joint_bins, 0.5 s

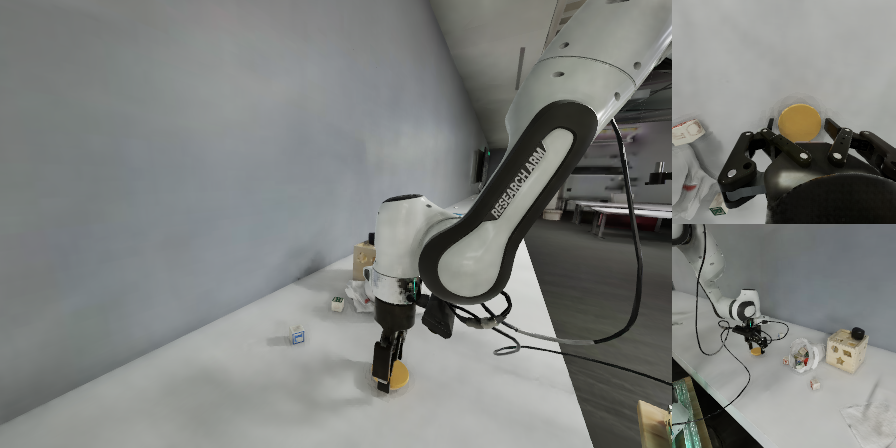R joints -1 12 19 -141 -10 153 8, 452 166 15, 0 0 -100, -35 94 0, 87. Camera 222 522 391, 73 -65 -19, -66 -75 2

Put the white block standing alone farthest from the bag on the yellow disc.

125 116 132 132 139 114 122 169
